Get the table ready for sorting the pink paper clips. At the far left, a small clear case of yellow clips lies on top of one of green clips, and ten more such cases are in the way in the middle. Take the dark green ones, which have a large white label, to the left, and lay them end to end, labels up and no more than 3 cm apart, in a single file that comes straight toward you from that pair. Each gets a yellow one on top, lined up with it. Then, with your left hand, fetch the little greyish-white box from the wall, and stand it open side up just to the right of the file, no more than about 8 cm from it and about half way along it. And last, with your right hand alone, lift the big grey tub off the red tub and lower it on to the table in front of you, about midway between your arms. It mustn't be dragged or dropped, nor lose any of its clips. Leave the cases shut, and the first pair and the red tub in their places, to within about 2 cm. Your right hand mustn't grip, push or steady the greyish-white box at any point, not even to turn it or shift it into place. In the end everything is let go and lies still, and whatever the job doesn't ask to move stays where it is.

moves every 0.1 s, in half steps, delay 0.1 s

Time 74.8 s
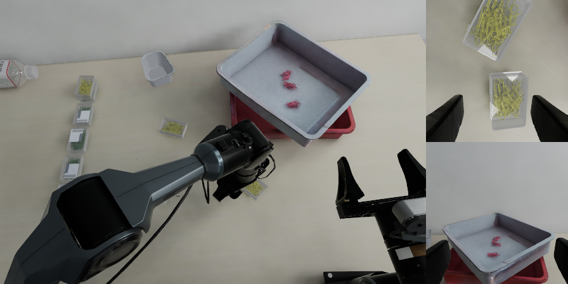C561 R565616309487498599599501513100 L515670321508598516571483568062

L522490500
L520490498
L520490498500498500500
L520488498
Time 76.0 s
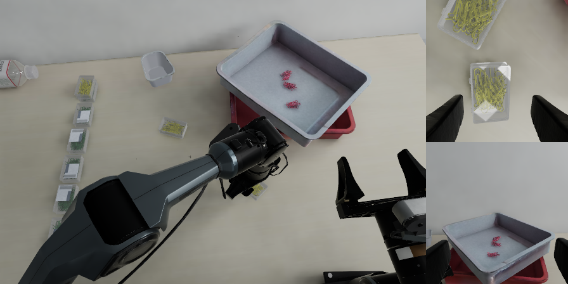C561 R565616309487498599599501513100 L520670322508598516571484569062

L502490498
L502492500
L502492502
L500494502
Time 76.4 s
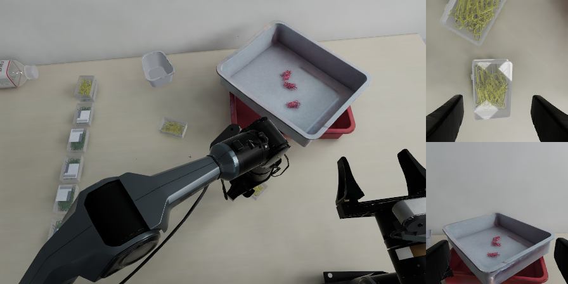C561 R565616309487498599599501513100 L521670321507598516571484569062

L500494502
hold
hold
hold
hold
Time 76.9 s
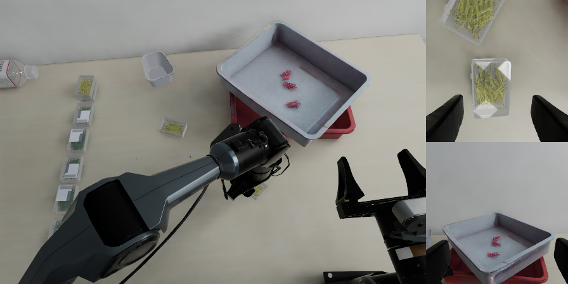C561 R565616309487498599599501513100 L521669322508598516570483569062

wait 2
L502520498498500504500
L502540496495500508500
L502558496493498509500
L501572494491498513500
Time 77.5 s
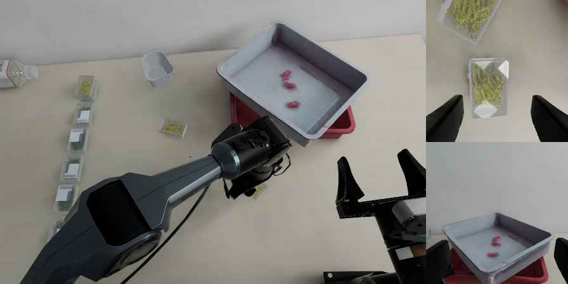C561 R565616309487498599599501513100 L521672322506599515571485569062

L499560494493500511500
L499542494495500508500
L498526496
L498518498
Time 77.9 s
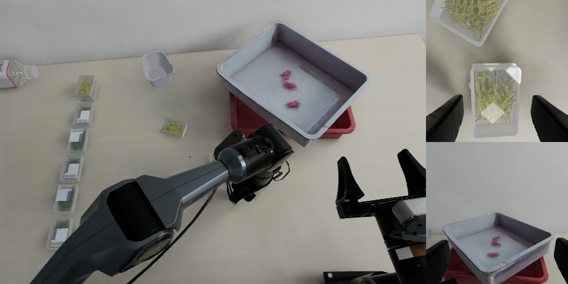C561 R565616309487498599599501513100 L521678321502599512571490570062

L500516498500500502493
L498516498500500502493
L498516498
L498516498
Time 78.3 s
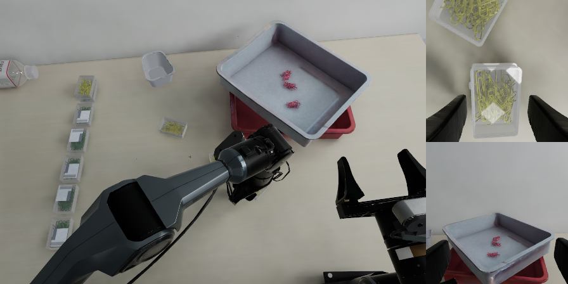C561 R565616309487498599599501513100 L521678321502599512571490570056

L498514498
L498512498
L498508500500500500460
L498504502500500500460
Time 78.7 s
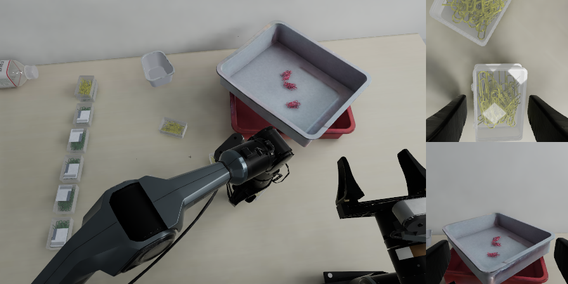C561 R565616309487498599599501513100 L521680320501599511571491570042

L500500502500500500460
L500500502500500500460
L500500502500500500460
L500480502502500498490
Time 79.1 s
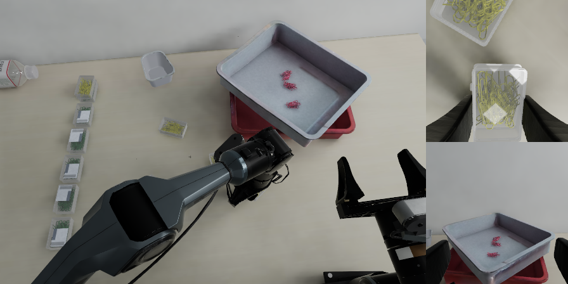C561 R565616309487498599599501513100 L521680320501599511571491570042

L500460502502500496490
L488436499505500492490
L480414498507500491490
L486428501507500491490
L496454506505500492490
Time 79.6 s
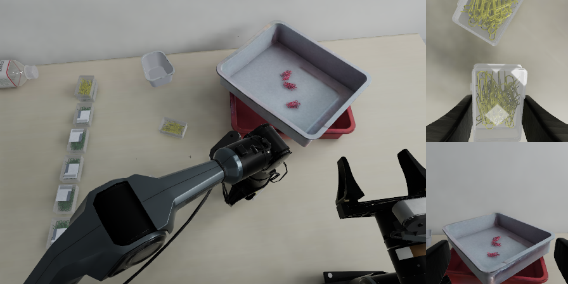C561 R565616309487498599599501513100 L519671319504599513571488570042

L498478506
L498486506
L498486506
L499484506
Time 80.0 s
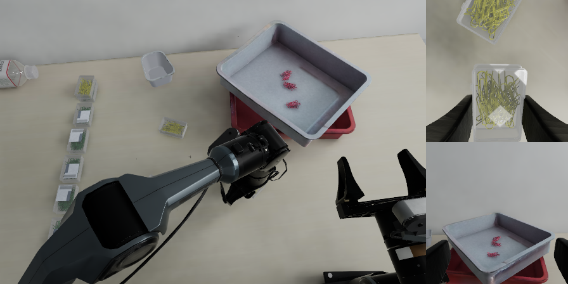C561 R565616309487498599599501513100 L518670319504599513571488570042

L499484506
L502488504
L502494502
hold
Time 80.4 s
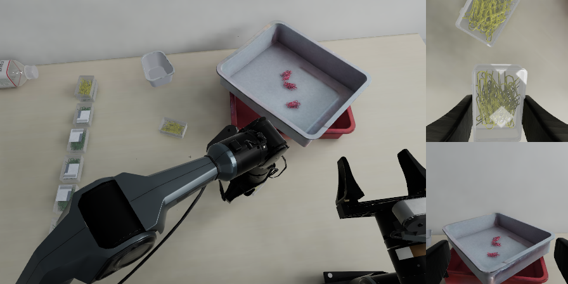C561 R565616309487498599599501513100 L518669320505599514570486570042

hold
L478498494
L457498488500502500490
L433498482500508500490
L421500479500512502490
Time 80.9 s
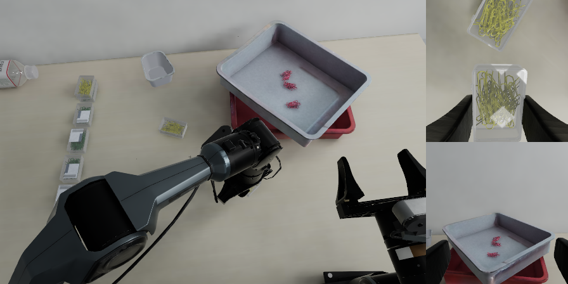C561 R565616309487498599599501513100 L512668318505599514571487569042

L420502477500516502490
L418502477500518502490
L418502477498520502490
L418502477498520504490
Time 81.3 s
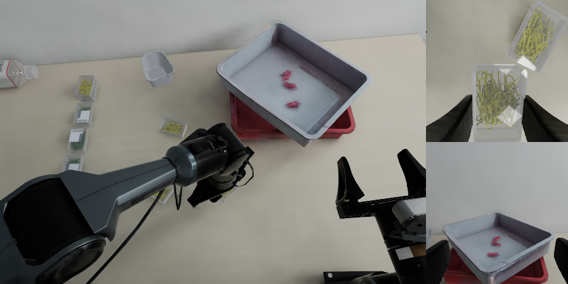C561 R565616309487498599599501513100 L498667315505599513578488562042

L418502477498522504490
L418502475498522504490
L418502475498520502490
L418504475498520502490
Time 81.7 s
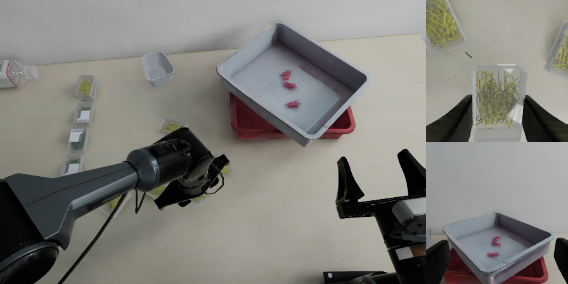C561 R565616309487498599599501513100 L484666312504599512585491552042

L416504475498520504490
L418504475498520504490
L418504473498522504490
L416502473498522504490
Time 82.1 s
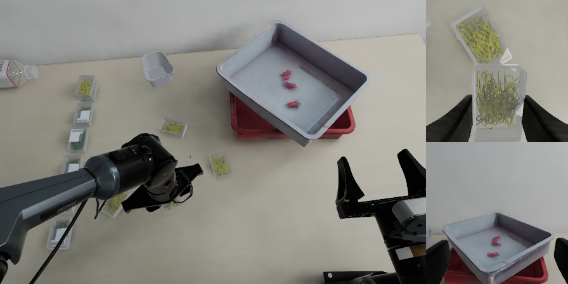C561 R565616309487498599599501513100 L470665308503599510590493542042

L418504473498522504490
L416504473498520504490
L416504473498520504490
L418504473498520504490
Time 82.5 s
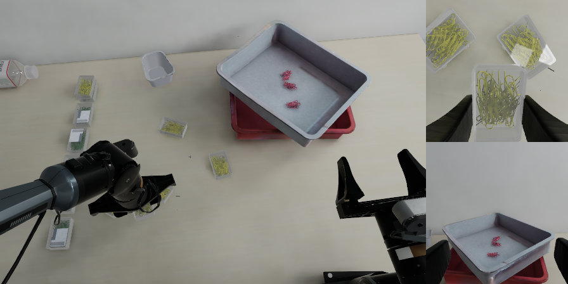C561 R565616309487498599599501513100 L456664305502600509595495531042

L418504473498520504490
L418504473496522504490
L418504473496522502490
L418504473496522502490
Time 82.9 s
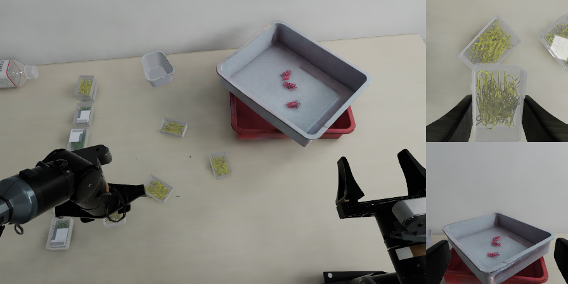C561 R565616309487498599599501513100 L442664301502600508598497520042

L416504471496522504490
L418504471498522504490
L418504471496518504490
L418506469496516504490
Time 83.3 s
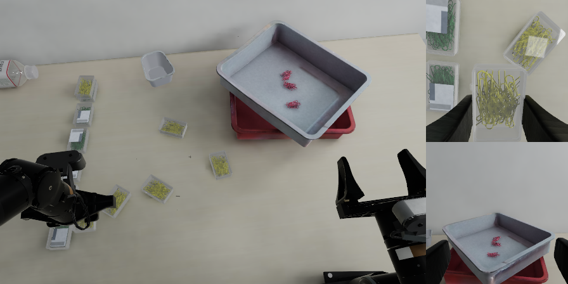C561 R565616309487498599599501513100 L429663298501600508600499509042

L424516470496510502490
L434522470496506500490
L452524478
L471530488
